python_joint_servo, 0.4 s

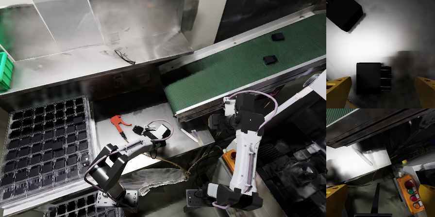R joints -13 76 99 -83 -5 -12, 274 -276 316, 50 -1 -87, 1 -100 2, 94. L joints -41 93 54 -33 -20 -52, 289 58 53, 44 9 -89, 24 -97 3, 84. Camera -117 21 983, 57 -2 -82, -1 -100 2
right.servo_j([-0.221, 1.326, 1.723, -1.455, -0.089, -0.208])
right.gripper.move(0.094)
left.servo_j([-0.715, 1.628, 0.940, -0.583, -0.356, -0.911])
left.gripper.move(0.084)

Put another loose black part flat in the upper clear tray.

left.servo_j([-0.690, 1.699, 0.890, -0.516, -0.331, -0.877])
left.gripper.move(0.085)
